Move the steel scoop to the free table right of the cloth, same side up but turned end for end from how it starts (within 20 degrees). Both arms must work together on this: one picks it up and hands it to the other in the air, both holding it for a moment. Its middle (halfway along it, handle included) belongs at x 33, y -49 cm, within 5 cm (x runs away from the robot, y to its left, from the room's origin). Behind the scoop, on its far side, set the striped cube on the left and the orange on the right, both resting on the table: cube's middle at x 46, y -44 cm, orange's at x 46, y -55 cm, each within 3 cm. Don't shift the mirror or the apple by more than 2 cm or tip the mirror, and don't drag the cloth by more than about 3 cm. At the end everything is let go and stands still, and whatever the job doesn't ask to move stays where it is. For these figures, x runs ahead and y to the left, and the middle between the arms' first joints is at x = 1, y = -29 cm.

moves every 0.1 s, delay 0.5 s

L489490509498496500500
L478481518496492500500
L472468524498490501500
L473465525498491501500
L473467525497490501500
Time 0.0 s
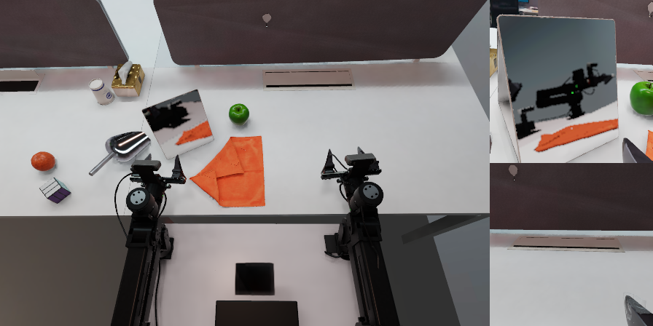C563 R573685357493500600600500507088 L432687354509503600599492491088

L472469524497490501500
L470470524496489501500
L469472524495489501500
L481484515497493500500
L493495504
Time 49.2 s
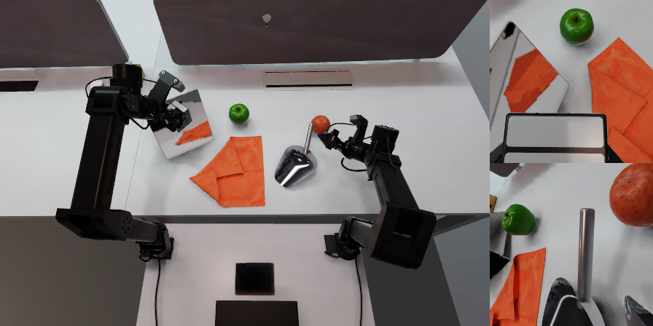C563 R562694371441548565569571511088 L451660376542578546575498434056

L579532527502509499490
L578534518502508499490
L576535510502508499490
L572535504503507499490
L565533499503506498490
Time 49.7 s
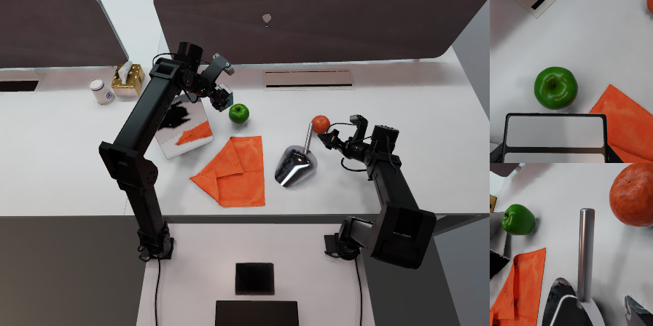C563 R562694371441548565569571511088 L483673400549579538562499422056

L557529495502506498490
L548523494502505498490
L538518494502503499490
L528512495502502499490
L517504497
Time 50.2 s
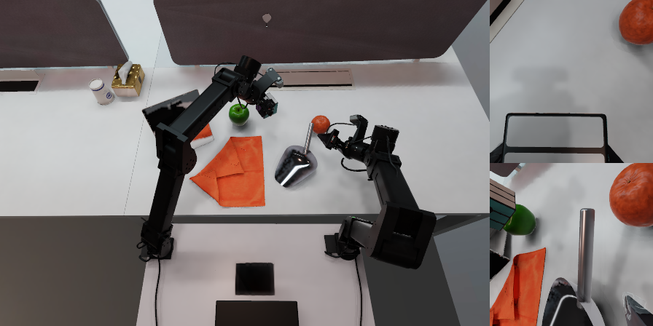C563 R562694371441548565569571511088 L520694406554578530550499413056

L506497501
L501493504
L500493504
L500493503
L499494503
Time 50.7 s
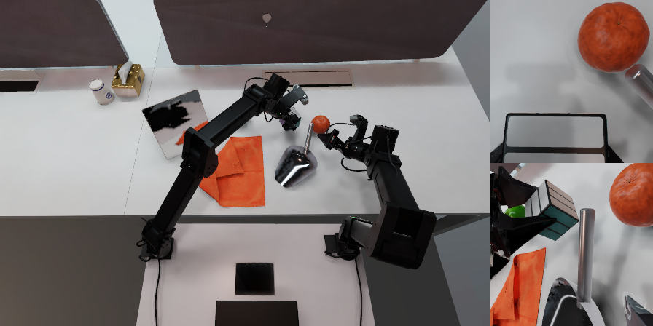C563 R562694371441548565569571511088 L540708402557578526543499410056

L499494503
L499495502
L500495502
L500496501
L500497500
hold
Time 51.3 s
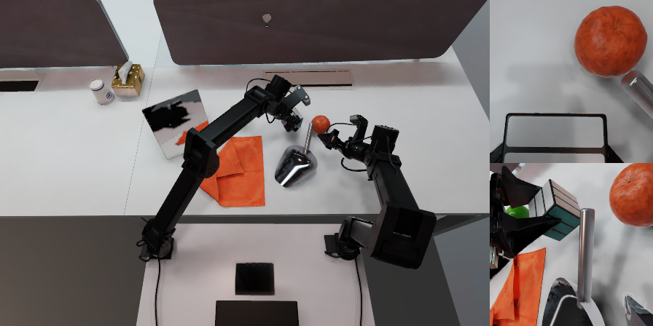C563 R562694371441548565569571511088 L541708402557578526543499410056

hold
L499513500
L500526500
L501526501
L502518502
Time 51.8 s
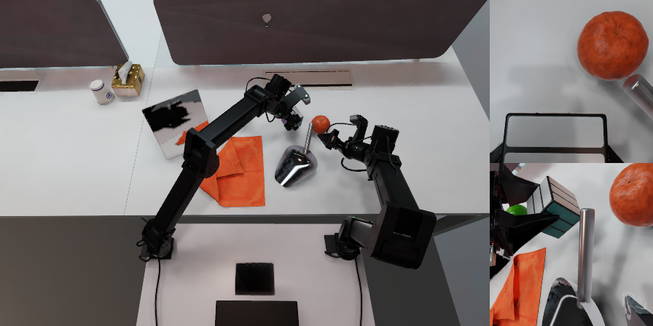C563 R562694371441548565569571511088 L541707403558577527543500410056

L503509503
L502506502
L501503501501501499518
L501502500501501500518
L502499501501500499515
L501500500
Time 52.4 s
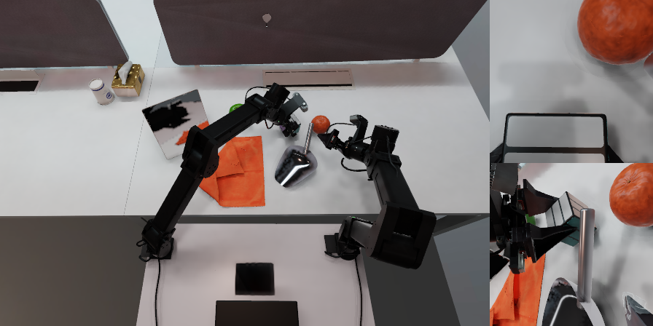C563 R562694371441548565569571511088 L540717402557578527543499410056

hold
hold
hold
L495484496
L490467494
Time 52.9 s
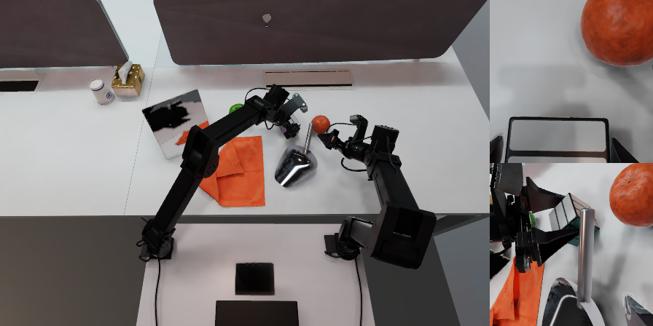C563 R562694371441548565569571511088 L541718403558577528543500410072

L485455493
L481454492
L476458489498501501515
L474459486498501501515
L483476490499501501509
L494493495
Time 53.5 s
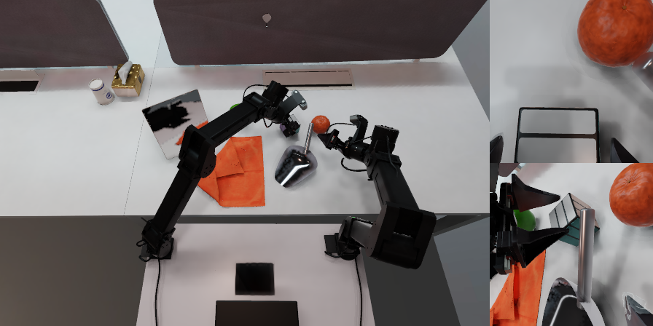C563 R562694371441548565569571511088 L539710401558577528544500410072

L500507497
L500509497497501501500
L500508498
L500508498
L500506499
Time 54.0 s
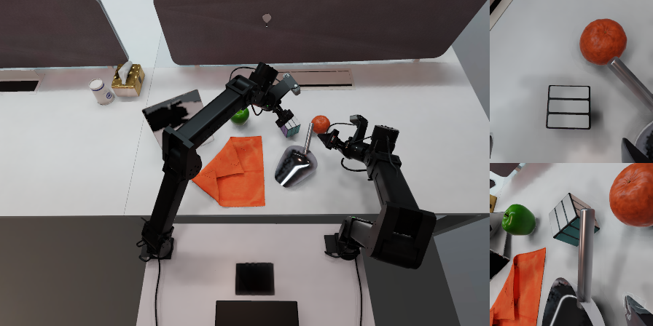C563 R562694371441548565569571511088 L530689398558576530544501410087

L500503500
hold
hold
hold
hold
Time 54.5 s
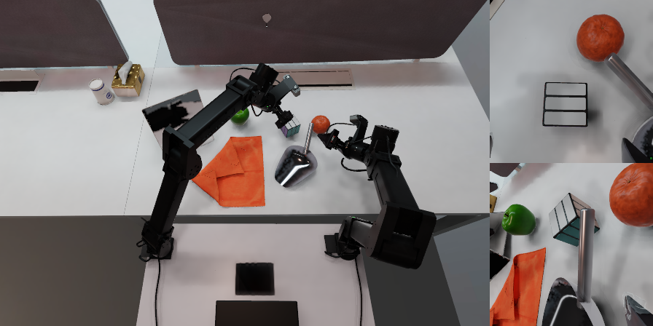C563 R562694371441548565569571511088 L530691397558576528544500410087

hold
hold
hold
hold
hold
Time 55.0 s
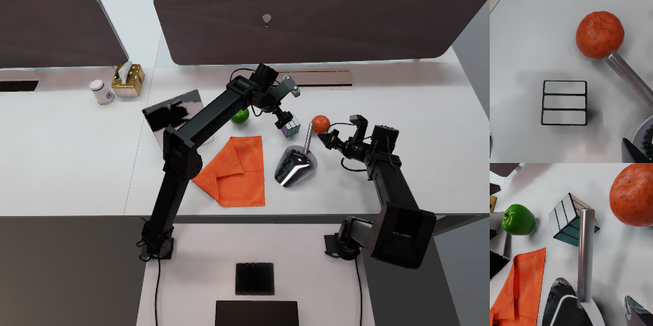C563 R562694371441548565569571511088 L530691397558577527543499410087

hold
hold
hold
hold
hold
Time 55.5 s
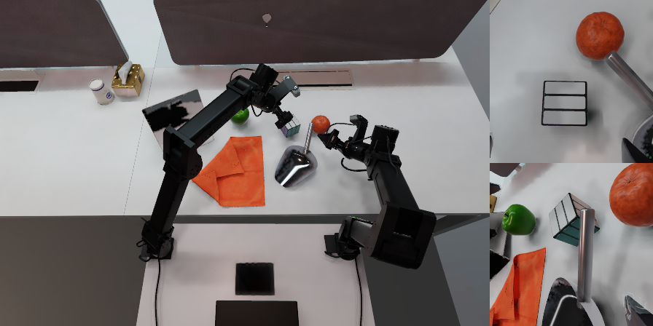C563 R562694371441548565569571511088 L530691397558577527543499410087

hold
hold
hold
hold
hold
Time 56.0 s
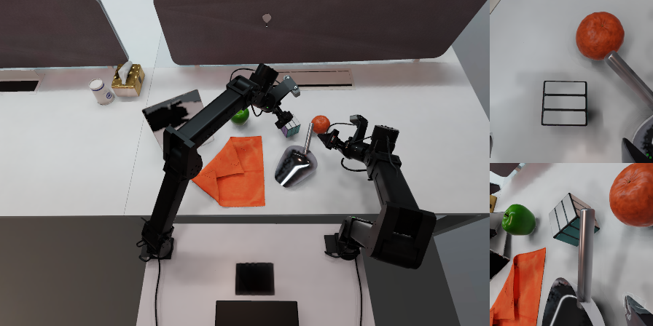C563 R562694371441548565569571511088 L530691397558577527543499410087

done
